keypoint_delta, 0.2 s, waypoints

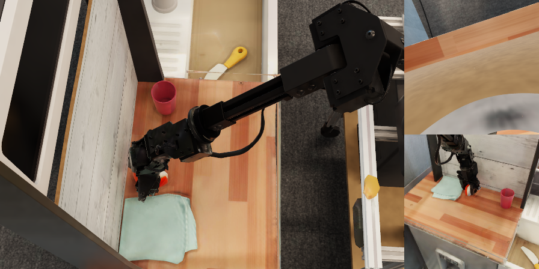R -80 763 237, -15 99 5, 35 0 94, 30. Camera 782, 0 93 38, 100 0 0

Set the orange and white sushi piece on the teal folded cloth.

R500487501505501510497500490
